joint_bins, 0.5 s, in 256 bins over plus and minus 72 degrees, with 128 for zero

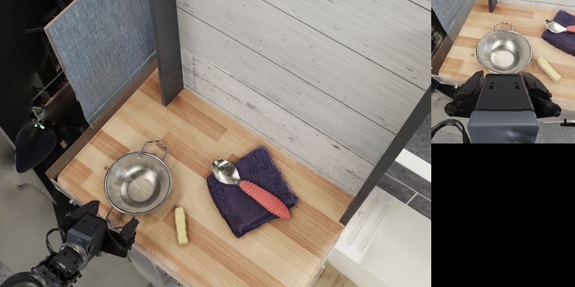R joints 49 -5 74 -128 34 159, 196 114 49, 74 17 -65, 21 -98 -1, 55. Camera 99 -137 762, 35 26 -90, 60 -80 0

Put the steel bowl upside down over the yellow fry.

128 138 125 124 133 135 255
